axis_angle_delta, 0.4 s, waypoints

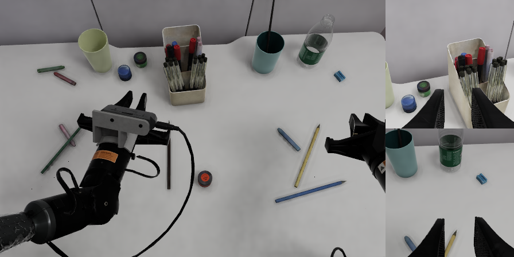R 279 -321 230, 85 -4 -53, -3 -100 2, 20. L 336 93 232, 94 -24 -25, -25 -97 1, 21. Camera 18 0 838, 39 -2 -92, -4 -100 0

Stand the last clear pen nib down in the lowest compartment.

right position: 0.0 0.0 0.0; gripper: 2.1
left position: -0.9 1.2 -0.2; rotation: 0.68 0.73 0.04 0.6; gripper: 2.1
